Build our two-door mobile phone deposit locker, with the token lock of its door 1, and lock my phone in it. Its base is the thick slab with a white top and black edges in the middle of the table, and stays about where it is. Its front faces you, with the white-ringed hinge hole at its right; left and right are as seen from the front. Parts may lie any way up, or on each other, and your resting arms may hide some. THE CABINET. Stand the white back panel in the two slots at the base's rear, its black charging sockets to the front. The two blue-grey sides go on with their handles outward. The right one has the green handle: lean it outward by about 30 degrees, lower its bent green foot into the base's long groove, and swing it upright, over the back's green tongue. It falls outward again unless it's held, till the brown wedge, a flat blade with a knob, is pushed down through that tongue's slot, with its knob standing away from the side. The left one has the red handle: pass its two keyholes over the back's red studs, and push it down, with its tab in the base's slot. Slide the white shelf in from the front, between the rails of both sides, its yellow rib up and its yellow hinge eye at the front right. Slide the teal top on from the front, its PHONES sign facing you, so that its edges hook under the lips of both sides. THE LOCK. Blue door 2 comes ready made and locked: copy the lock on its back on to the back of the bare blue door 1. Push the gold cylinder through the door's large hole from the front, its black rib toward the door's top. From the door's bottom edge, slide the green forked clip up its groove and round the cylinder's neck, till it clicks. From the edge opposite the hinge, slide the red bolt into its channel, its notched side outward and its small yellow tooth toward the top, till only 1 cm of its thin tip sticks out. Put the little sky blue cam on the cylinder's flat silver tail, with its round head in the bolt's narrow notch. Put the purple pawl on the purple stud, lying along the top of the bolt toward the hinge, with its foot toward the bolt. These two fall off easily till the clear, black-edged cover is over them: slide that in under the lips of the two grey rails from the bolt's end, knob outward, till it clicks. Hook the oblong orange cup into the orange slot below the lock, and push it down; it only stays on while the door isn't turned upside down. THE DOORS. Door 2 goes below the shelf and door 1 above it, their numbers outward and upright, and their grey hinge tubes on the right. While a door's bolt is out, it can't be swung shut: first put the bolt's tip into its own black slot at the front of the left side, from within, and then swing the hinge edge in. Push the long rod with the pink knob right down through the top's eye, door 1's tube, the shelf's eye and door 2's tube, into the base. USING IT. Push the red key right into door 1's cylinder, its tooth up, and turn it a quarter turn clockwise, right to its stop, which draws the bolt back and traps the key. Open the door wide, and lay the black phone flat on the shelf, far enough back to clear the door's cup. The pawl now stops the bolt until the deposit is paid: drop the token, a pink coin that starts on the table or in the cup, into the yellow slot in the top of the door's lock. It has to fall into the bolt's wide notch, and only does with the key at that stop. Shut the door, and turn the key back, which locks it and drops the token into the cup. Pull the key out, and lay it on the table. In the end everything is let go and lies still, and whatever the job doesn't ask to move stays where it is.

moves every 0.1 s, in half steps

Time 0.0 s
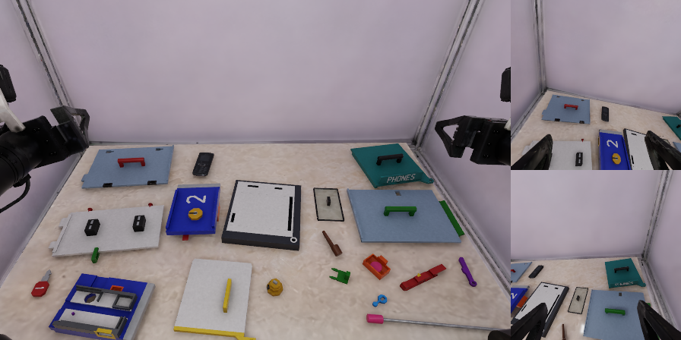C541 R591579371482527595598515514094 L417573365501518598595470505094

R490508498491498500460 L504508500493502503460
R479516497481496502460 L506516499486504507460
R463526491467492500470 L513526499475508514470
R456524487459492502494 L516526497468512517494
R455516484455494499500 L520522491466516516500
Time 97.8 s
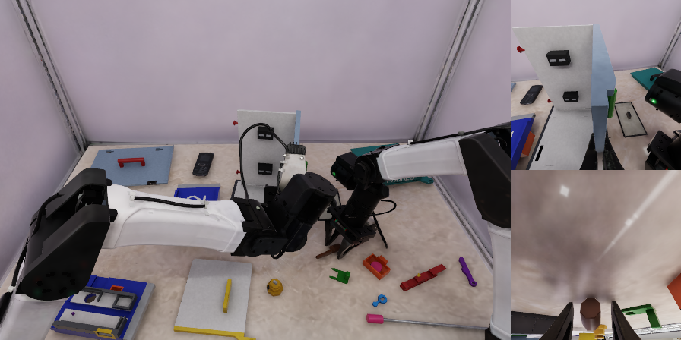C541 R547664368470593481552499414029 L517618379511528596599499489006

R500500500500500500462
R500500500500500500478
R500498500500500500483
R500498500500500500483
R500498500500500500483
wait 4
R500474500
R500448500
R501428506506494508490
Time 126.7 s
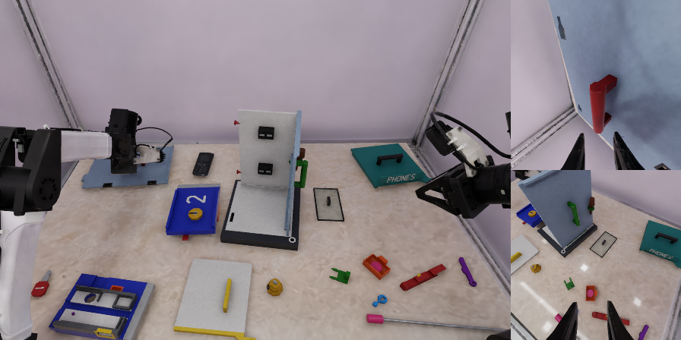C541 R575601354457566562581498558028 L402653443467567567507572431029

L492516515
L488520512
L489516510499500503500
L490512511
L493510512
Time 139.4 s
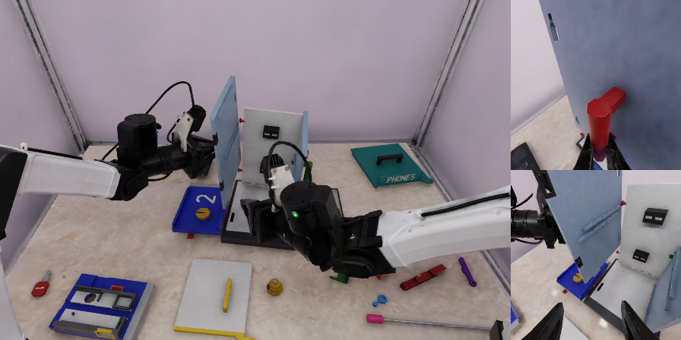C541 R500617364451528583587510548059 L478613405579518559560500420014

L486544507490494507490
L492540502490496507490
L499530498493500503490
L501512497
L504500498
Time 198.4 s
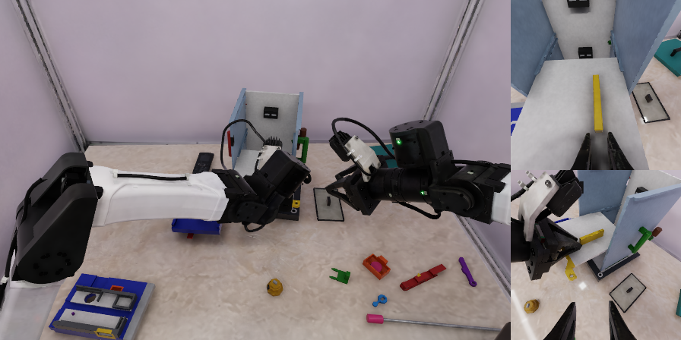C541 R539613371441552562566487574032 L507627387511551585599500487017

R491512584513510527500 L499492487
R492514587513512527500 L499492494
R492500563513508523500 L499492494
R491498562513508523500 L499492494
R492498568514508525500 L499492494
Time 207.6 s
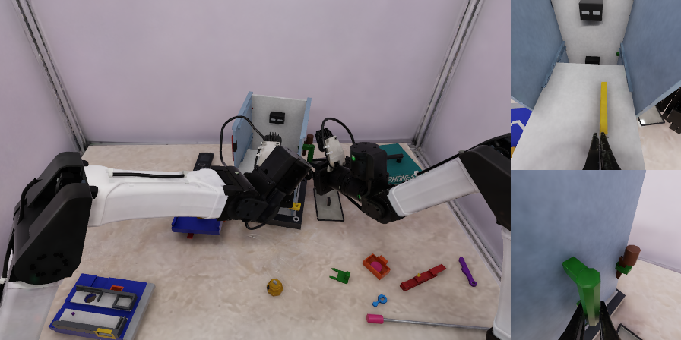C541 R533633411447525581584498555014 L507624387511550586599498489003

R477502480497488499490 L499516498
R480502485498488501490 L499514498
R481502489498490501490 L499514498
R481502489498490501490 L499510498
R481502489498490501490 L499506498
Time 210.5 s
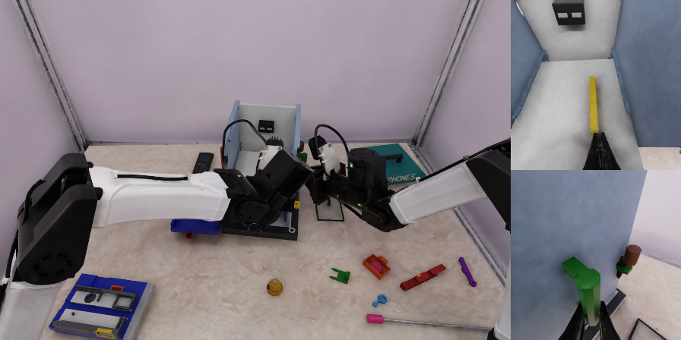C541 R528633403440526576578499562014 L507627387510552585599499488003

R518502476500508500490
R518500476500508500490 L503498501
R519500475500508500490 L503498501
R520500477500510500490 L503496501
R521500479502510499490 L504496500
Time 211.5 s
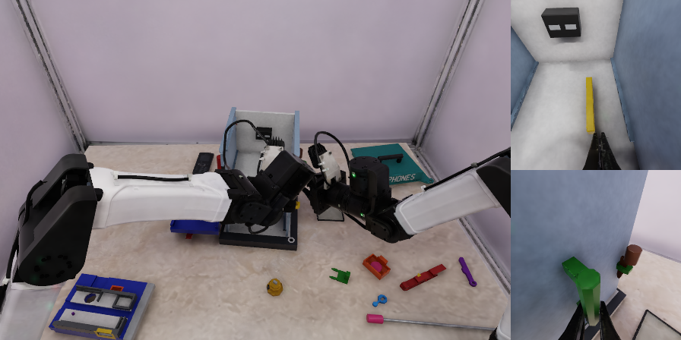C541 R527633396438526574576499564014 L508626386510551585599499488003

R525500502502512499490 L501500511
R525500502502512499490 L499500512
R524500504502512499490 L497498512
R523500507502512499490 L498500510
R521500512502510499490 L497500508
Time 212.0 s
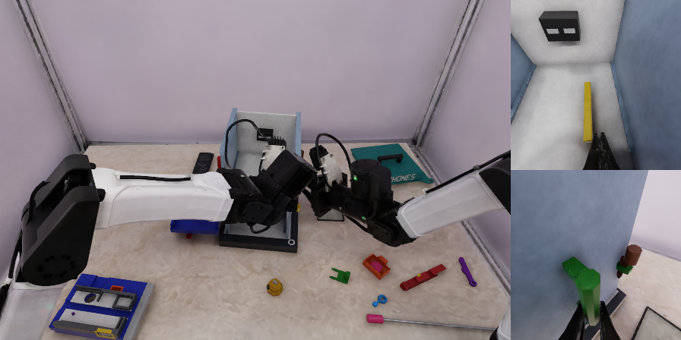C541 R527633394438525574577500564014 L509626386511551585599499488003

R519500513502510499490 L494502507
R518500516501510497490 L494502507
R518500514501510497490 L494502507
R518500514501508497490 L494502507
R518500514501508497490 L494502507
R515500513501508497490 L496502506
R511500510502506499490 L496502506
R511500510502506499490 L496502506
R511500508502506499490 L495502504
R511500508 L495502504
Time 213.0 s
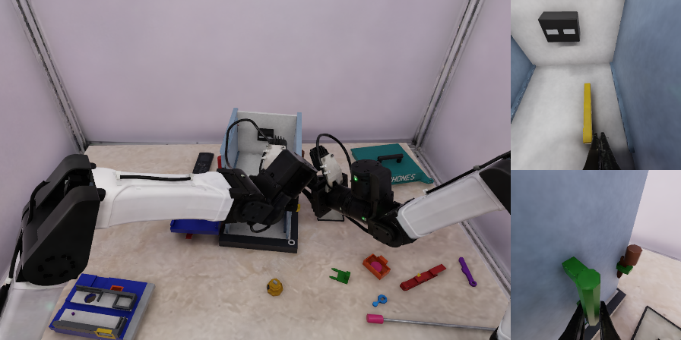C541 R527633394438525575577500564014 L509626386511551585599499488003

R511500508 L495502504
R511498508 L495502504
R510498507 L495502503
R511498508 L495502503
R508498507 L495502503
R508498507 L495502503
R508500507 L495502503
R508498507 L496502502
R508498507 L496502502
R507498506 L496502502
R507498506 L496502502
R507498506 L496502502
R507498506 L496502502
R507500506 L496502502
R507498506 L496502502
R507500506 L496502502
R507498506 L496502502
R509498505 L498502492
R510500507 L499502483
R510498507 L499502483
R511498506 L496502478501500502505
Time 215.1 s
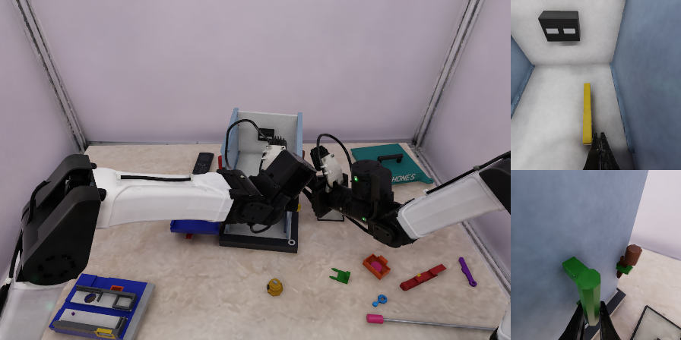C541 R528633394439525575577500563013 L510626387512551585599498487002

R513498505 L495502471500500504505
R513498505 L495500469
R513498505 L486498471499500507500
R513500505 L479498474499498507500
R511498506 L477498475497498508500
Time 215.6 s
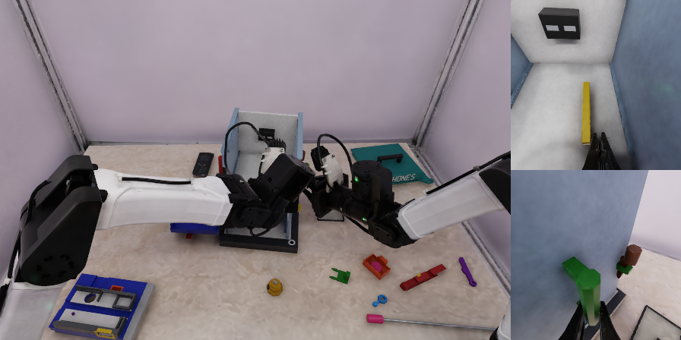C541 R528633394439525575577500563013 L510627386514549586599495487003

R511498506 L477498475496498511500
R511498506 L477498475496498511500
R511500506 L477500475497498512500
R511498506 L477500475495498513500
R511500506 L477500475495498513500
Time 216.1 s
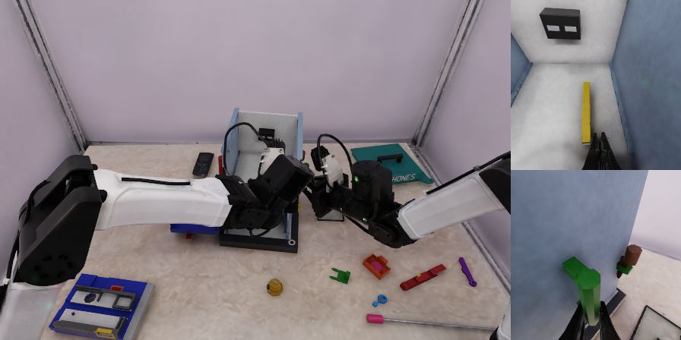C541 R528633394439525575577500563013 L510627386514548586599494487003

R512498507 L477500475495498513500
R511500506 L477498475495498513500
R511500506 L480498481496498511500
R511500506 L481500489498498510500
R511500506 L486500493499498507500
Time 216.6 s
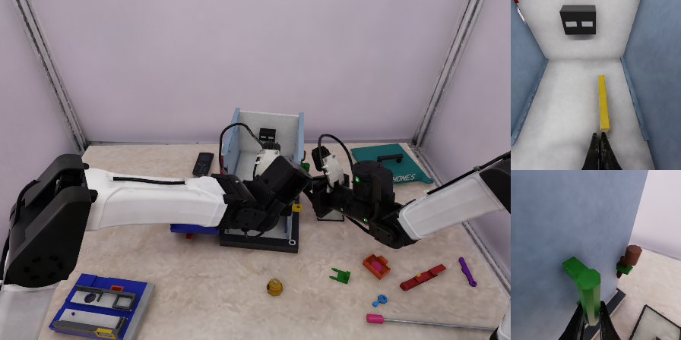C541 R528633394439525575578500563013 L505627384507550586600501491004

R510498507 L509498491
R508498507 L524498491497508495500
R507498506 L526498490497508495500
R507498506 L526498490499508494500
R507498506 L525498493499508494500
R505498506 L522498494499508494500
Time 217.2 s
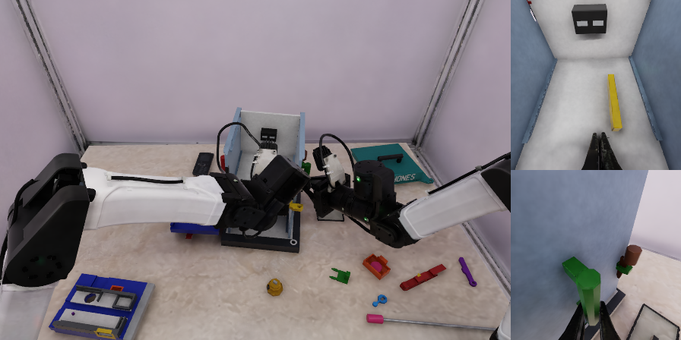C541 R529633394439525575578500563013 L504627385506550586600502492004

R502498504 L520498495499506494500
R501498502 L518498496499506494500
L516498497500504496500
L514498496
L510496498
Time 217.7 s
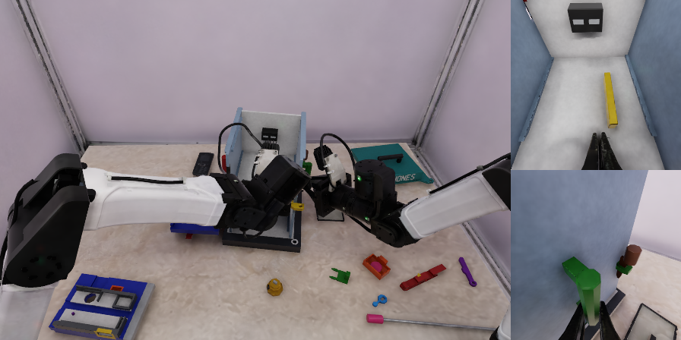C541 R530633395440525576578500562013 L505627384509551586599500490004

L508498498
L504498503
L500498504
L500498504
L498498505
L498498505
L498498505
L498498505
L497500504
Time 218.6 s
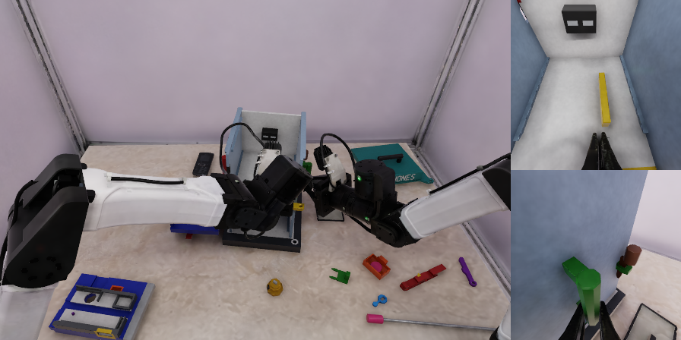C541 R530633395440525576578500562013 L506626384511551585599499488004

L497502504
L497504504
L497504504
L497502504
L496500502
L496498502
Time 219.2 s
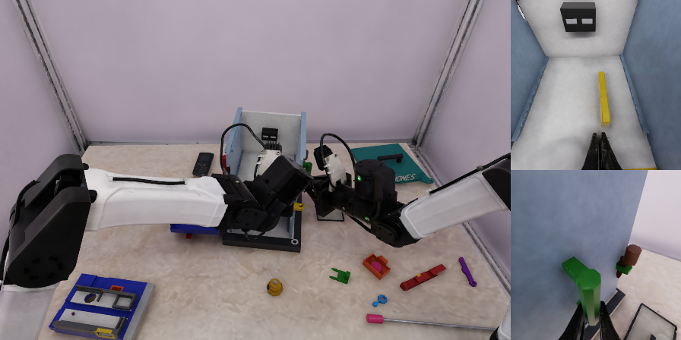C541 R530633395440525576578500562013 L506627384510551586599499489004

L496498502
L495498504
L497498508
L498498510
L500498509
L502498510
L501500511
L500500513
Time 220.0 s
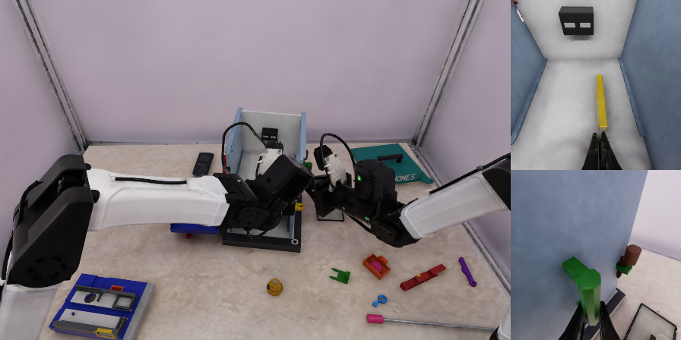C541 R530633395440525576578500562013 L507626384510550586599499489004

L497502512
L496500515
L496500515
L497500517
L496500515
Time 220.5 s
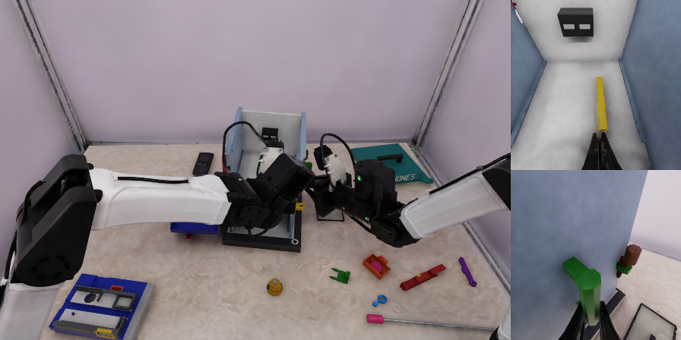C541 R530633395440525576578500562013 L508626385510550586599499489004

L496500515
L493500514
L493500514
L493502514
L493502514
L494502511
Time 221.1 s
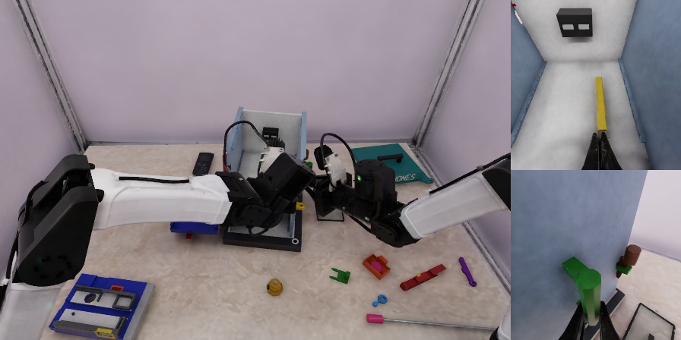C541 R530633395441525576579499561013 L508626386511550586599499488004

R496500500 L493500510
R495500498 L493502510
R495500498 L493502508
R494500496 L492500506
R494500496 L494502505
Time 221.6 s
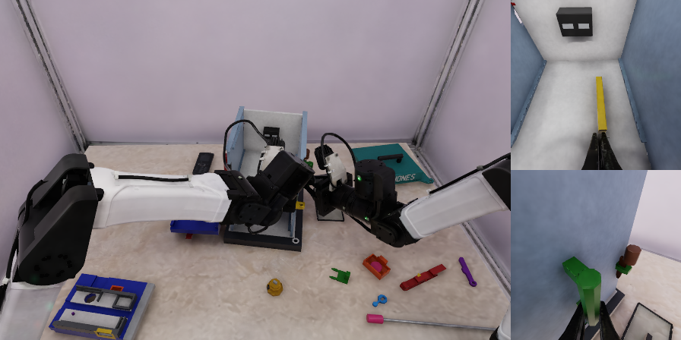C541 R530633395442525577580499561013 L508626387511551585599499487004

R494500496 L494502505
R494500496 L494500505
R494500496 L493500503
R494500496 L493500503
R494500496 L493500503
R494500496 L495502503
R494500496 L495500503
R494500496 L495500503
R494500496 L495500503
R494500496 L496500502
R494500496 L496500502
R494500496
R494500496
R494500496498496501519 L497500495
R494500496498496501519 L499500489
R494500496498498501517 L500500482
R490500493494498505500 L505500478500502500500
R490502493494500505500 L505502478
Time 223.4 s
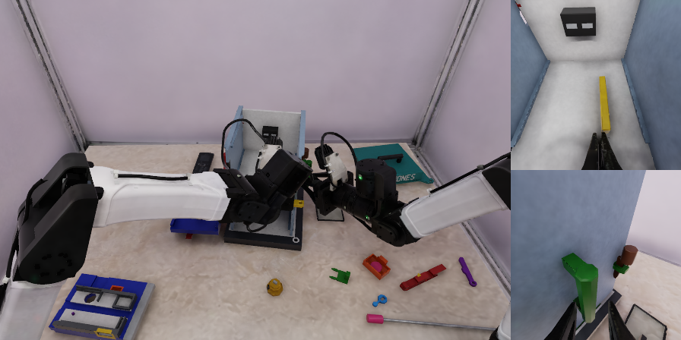C541 R531633396442525578579495561031 L507626387510551586599499489004

R493500494494500505500 L507502477
R494502496494500505500 L505502478
R496502495494500505500 L507502477
R496502495495500504500 L507502477
R496504495 L507500477
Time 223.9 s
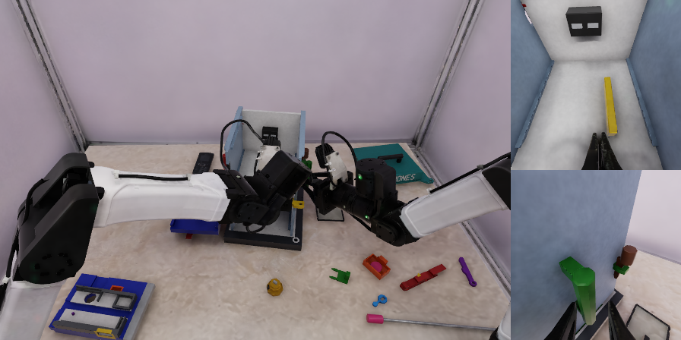C541 R531633396442525577580498560031 L506627388507550586600501491004

R498504496 L513498476499506498500
R499504498 L516496477496508497500
L515496480497508499500
L515496480496508500500
L514496482496508500500
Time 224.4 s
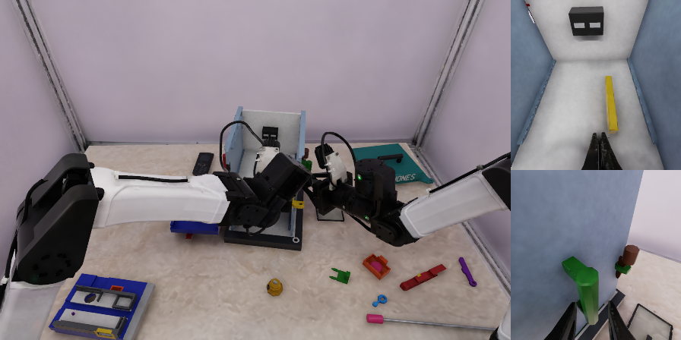C541 R530633396442525577580499561031 L506627387508550587600500491004

L511498486496508500500
L506498495
L502498499
hold
L499498503
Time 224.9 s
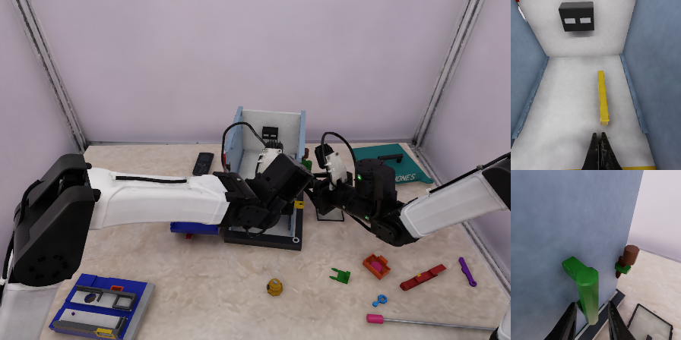C541 R530633396442525577580499561031 L507627385511551585599500488004

L499498503
L497498504
L497498504
L497498504
L497498504
L499498503
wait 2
R512480488494500501500 L486486489498502501500
R523460478488500503500 L470476474495504503500
R540444472480504509500 L451464457489506505500
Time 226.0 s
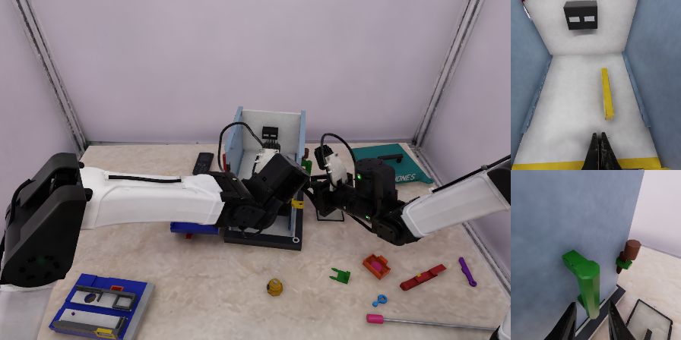C541 R531632394441528576579500561031 L504626383511553584599500487004

R553424471476510516500 L442454448487510506500
R560440476473514517500 L445458449488510508500
R561472480467516513500 L441472446486512509500
R559492485462518513500 L441486444484512514500
R557496489463518515500 L440498442483514515500
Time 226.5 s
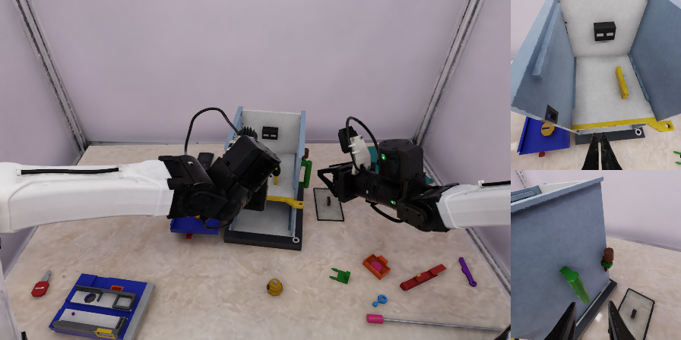C541 R541623391445534577583514553031 L492614374515557581598500482004

R556488496466522518500 L434496445483514515500
R554478501471522518500 L429494447484514514500
R551472505474524519500 L426496451484514514500
R552472507476524520500 L423500454484514514500
R552474507476526520500 L421504460483516515500
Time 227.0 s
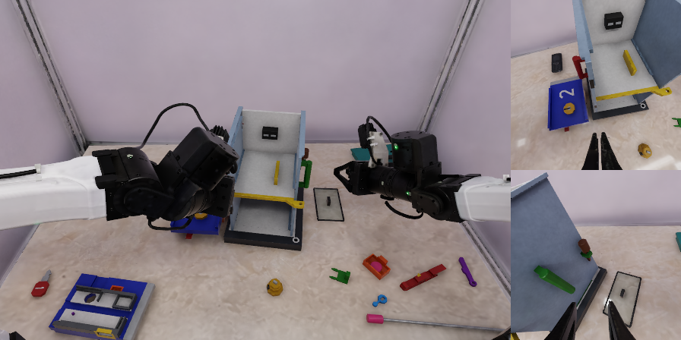C541 R550623392453544576588529537031 L479608364519562576596503474004

R550474508476526520500 L419510465483514515500
R549474510477526522500 L417514468483516515500
R550474512479528521500 L417518468482518513500
R550476512481528520500 L419522469482518513500
R548478513481528520500 L420522471482520513500
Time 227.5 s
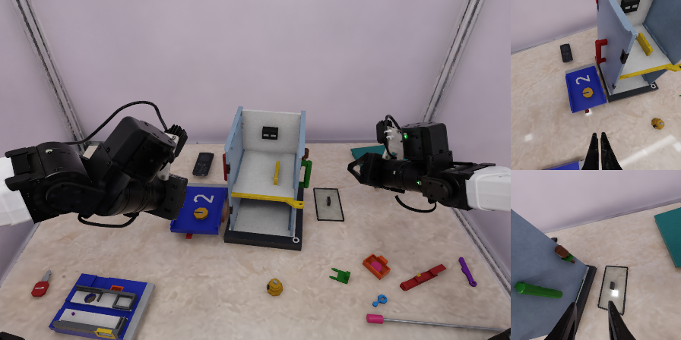C541 R559623395461551576589541519031 L461605359522567571594503467004

R549478515482530522500 L421522473481520511500
R549478515483530521500 L422524475481522511500
R550482516482530522500 L423522477484524508500
R549486519481530520500 L425520476485526505500
R550488521483532519500 L430518478486528504500
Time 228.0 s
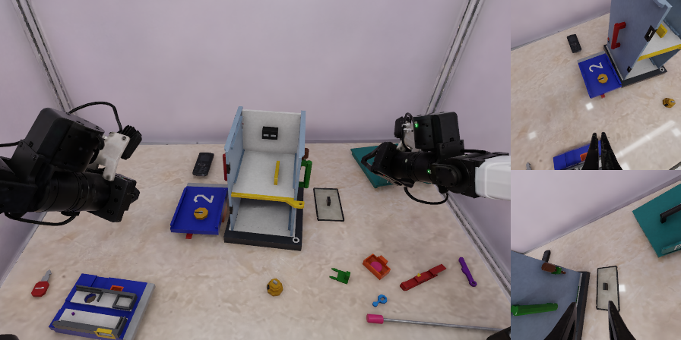C541 R567621398468556577586551499031 L442604355526571566592503461004

R551498525481532520500 L433510480492528502500
R554508526477534522500 L437502483495532498500
R549506524480532518500 L456504485496530497500
R553506528479536521500 L471500489498530496500
R555506532480538523500 L487500491500530496500
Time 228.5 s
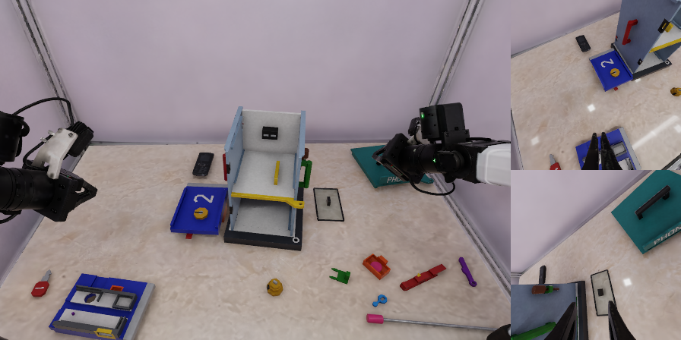C541 R575622403475561575578559478031 L426601354532568566589503454004

R566510542477544526500 L500506496498526496500
R573516547478546528500 L506508499496518497500
R572520550477546531500 L520512500494516496500
R571524553480546532500 L519514502492512497500
R568528556481544531500 L515516504492510497500
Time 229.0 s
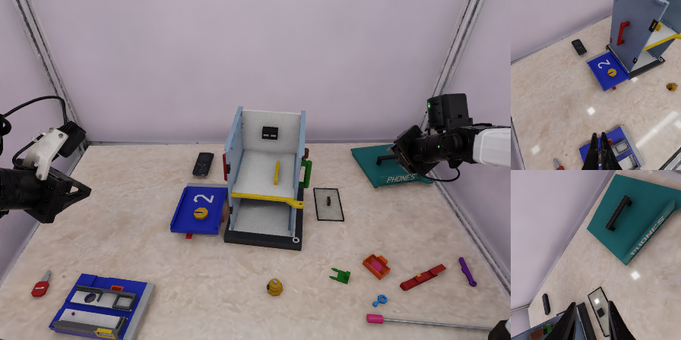C541 R588627413485568572559564452031 L425600353536566566586504449004

R565530558484544532500 L513516505490508498500
R550522545488534526500 L511514504492506497500
R544524546490530527500 L509510505493504499500
R543526550492528526500 L504504503
R544530557493528528500
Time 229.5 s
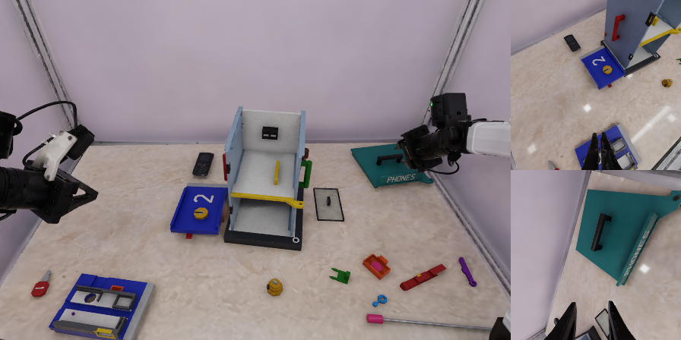C541 R597634423489572569539567436031 L427603354539569561584500446004

R547540562495528527500 L499494498
R543542564497526526500 L499492498
R537536564500522524500 L500492500
R528518551502516519500 L498492501
R521512545505512515500 L498494501
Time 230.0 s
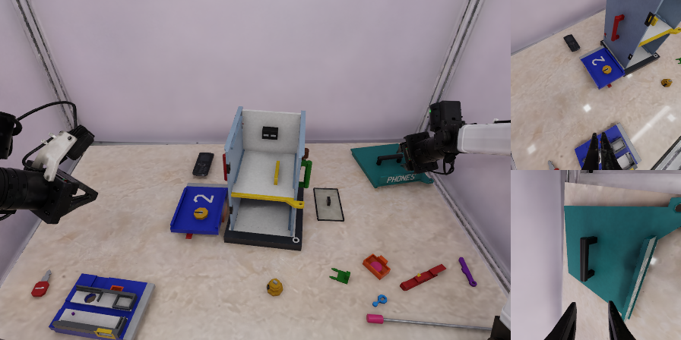C541 R604646433489575566522566428031 L427603353539569561584500446004

R514504540506510513500 L498494501
R511506543507508510500 L498494501
R512510539506508508500 L498496501
R511504528505506506500 L499496503
R509498524505506506500 L499496503
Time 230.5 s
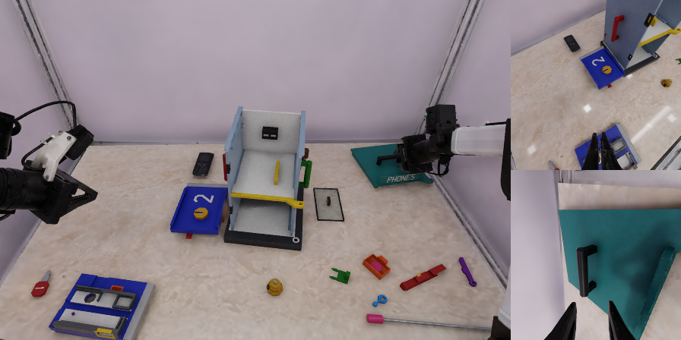C541 R604650438487574566517567428031 L427602353539569561584500446004

R509492524506504504500 L499496503
R508492527506504504500 L499496503
R507496525505504502500 L499496503
R506500522505504502500
R506500522505504502500
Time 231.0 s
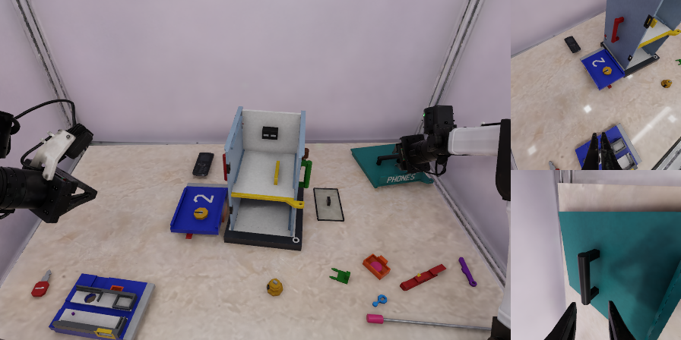C541 R604652440487573567516568428031 L427602353539568562584501446004

R504496518505504502500
R503490516505504502500
R504486514
R506484513
R506484513
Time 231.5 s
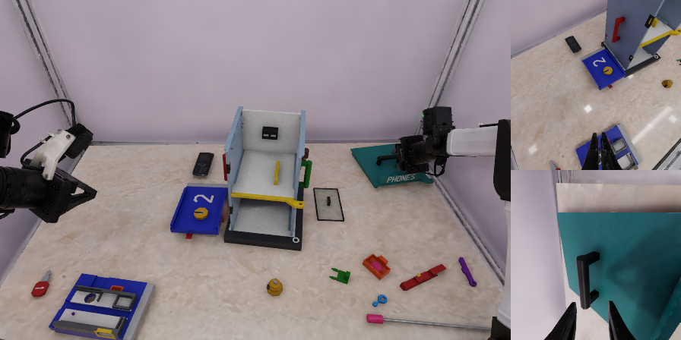C541 R604653441487573567515568429031 L427602353539568562584501446004

R505486511
R504488509
R504494505
R504498503
hold
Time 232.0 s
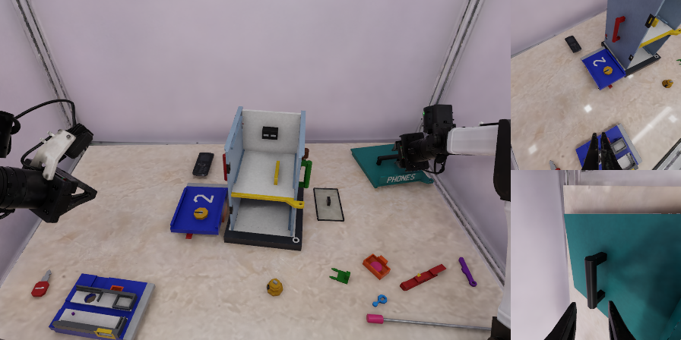C541 R604651443487572569514570430031 L427602354539568562584501446004

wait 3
R498508510
R495514518
R495516518
R493520514
R493516512
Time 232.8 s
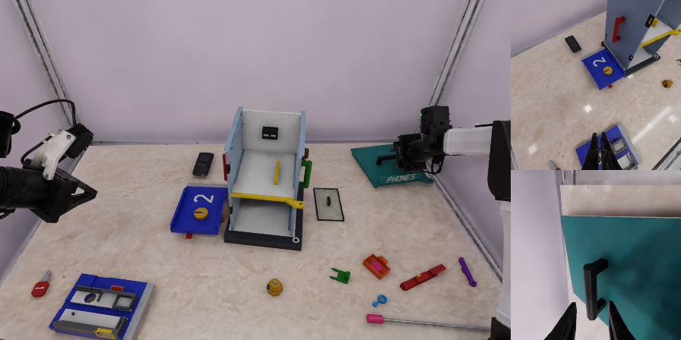C541 R605654445487572568514570430031 L427602353539568562584501446004

R493510514
R493510514
R493510512
R493512512
R493510510
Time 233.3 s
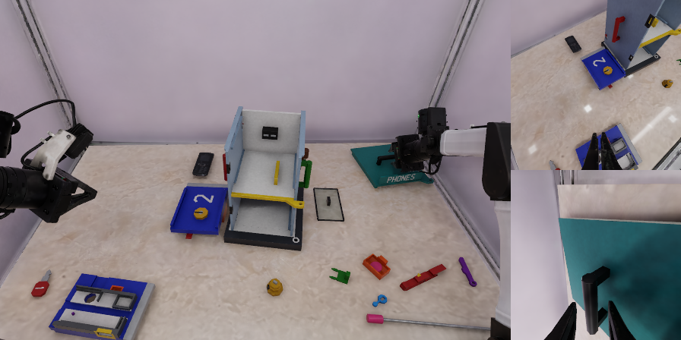C541 R605656448487572569513570430031 L427602353539568562584501446004

R492506506
R492502502
R492498502
R492498502
R492498502
R494498501
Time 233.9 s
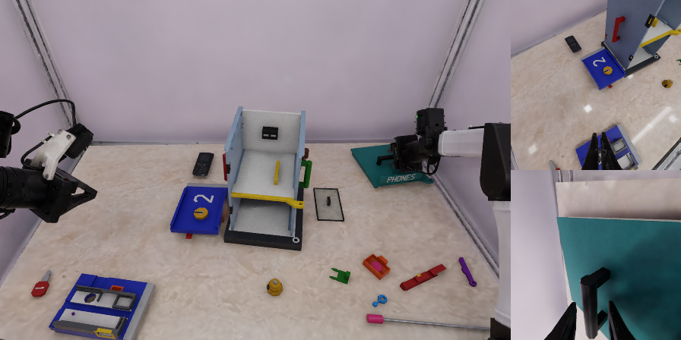C541 R604657449487572569514570430031 L427602353539568562584501446004

R496498502
hold
hold
hold
hold
hold
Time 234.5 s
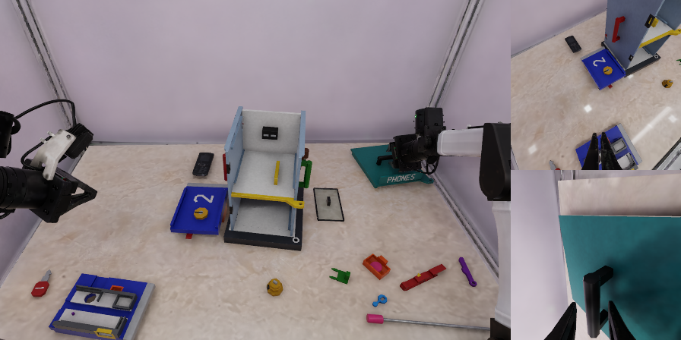C541 R604656449487571569514570430031 L427602353539568562584501446004

R501502497500500500468
R501502497500500500468
R501502497500500500483
R501500497500500500487
R501502497500500500487
R501502497500500500487
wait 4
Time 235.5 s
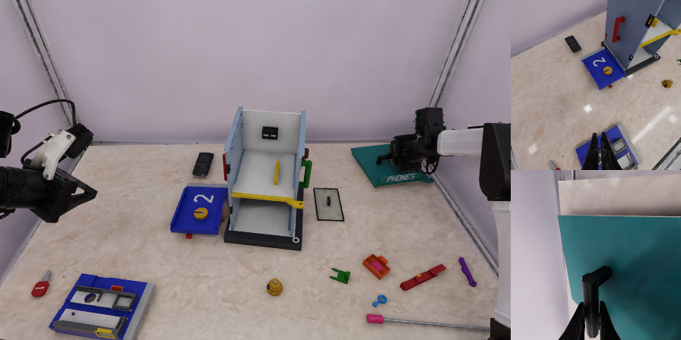C541 R604656449487571569514570430013 L427602353539568562584501446004

R501476497 L513492505506506499528
R500452496 L529486511511514499528
R500422496 L549472519521522501518
R498392496 L562460528528528502500
R498390496 L551458529527524501500
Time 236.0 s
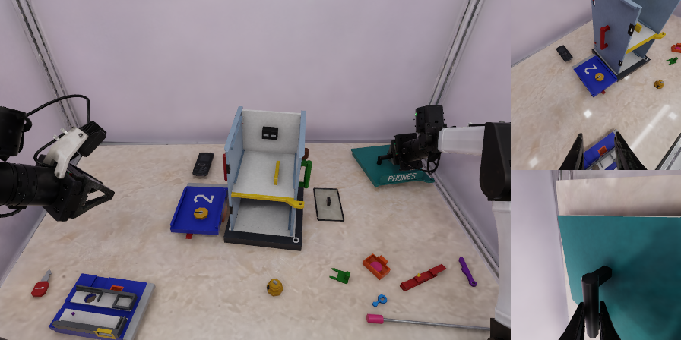C541 R604655448487574566514568428013 L434599354546565561578504437032

R491368495506500499490 L548452533529522502500
R484354494511500499490 L549452534531522501500
R480360494511500499490 L553450528531524501500
R469354490514498498490 L556448529533524500500
R460354486514498498490 L556448529535522499500
